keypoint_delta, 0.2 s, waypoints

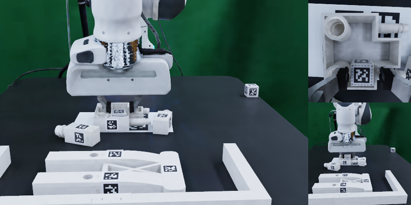R -69 230 721, -2 97 25, 100 0 6, 38. Camera 277, 0 29 96, 100 0 0

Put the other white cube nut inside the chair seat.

R520454510481500498518500499
